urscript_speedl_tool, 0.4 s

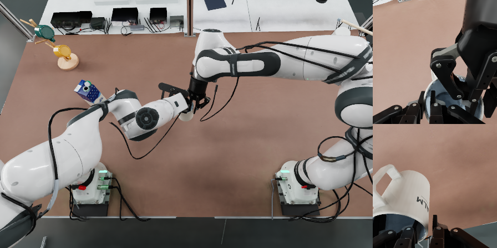R 11 797 376, -18 86 -47, 93 0 -37, 22. L -53 797 410, 22 80 56, 93 0 -37, 12. Camera 1035, -2 93 36, 100 2 0

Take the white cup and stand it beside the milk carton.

speedl(in_tool([0.000, 0.000, -0.001, 0.00, -0.01, -0.01]), a=5) # right
rq_move(169) # right
speedl(in_tool([-0.001, 0.000, 0.000, 0.00, 0.00, 0.00]), a=5) # left
rq_move(255) # left
